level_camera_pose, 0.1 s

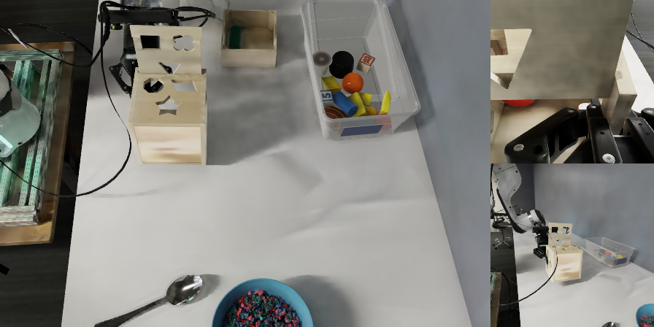R -214 781 531, 0 41 -91, -100 -4 -2, 11. Camera 884, 0 89 46, 100 0 0
R446695383500541409400496498011

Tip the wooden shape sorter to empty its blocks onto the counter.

R451695384502529404400500498000
